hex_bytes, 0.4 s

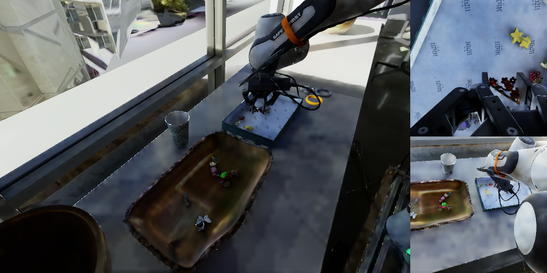R 192 509 735, 0 100 0, -99 0 11, 38. Camera 574, -3 66 75, 100 4 0

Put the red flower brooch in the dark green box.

7FF7F18C37FB7F2766FFF
